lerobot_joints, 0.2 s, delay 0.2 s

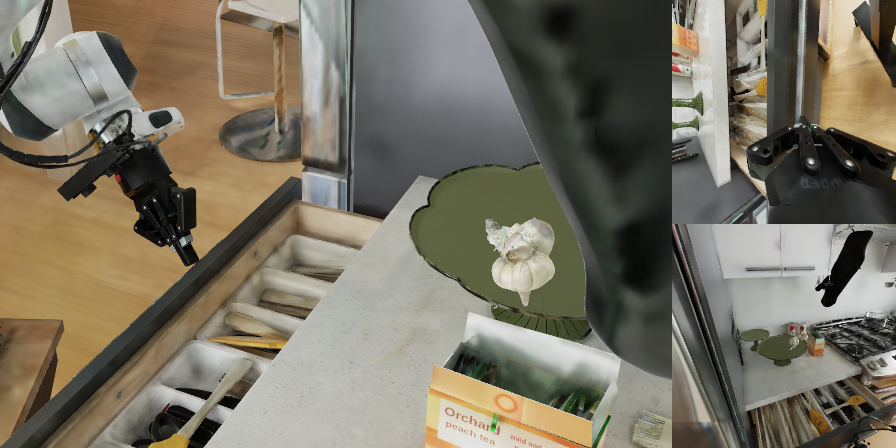R joints 31 24 33 -130 -63 113 49, 329 333 -72, 49 -49 -72, -67 32 -67, 1. Camera 544 -652 585, -1 85 -52, 100 1 0
{"j1.pos": 30.7, "j2.pos": 24.4, "j3.pos": 32.7, "j4.pos": -129.8, "j5.pos": -63.0, "j6.pos": 113.4, "j7.pos": 49.1, "grip.pos": 1}

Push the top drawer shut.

{"j1.pos": 27.8, "j2.pos": 27.7, "j3.pos": 27.7, "j4.pos": -127.5, "j5.pos": -67.8, "j6.pos": 117.1, "j7.pos": 45.5, "grip.pos": 2}
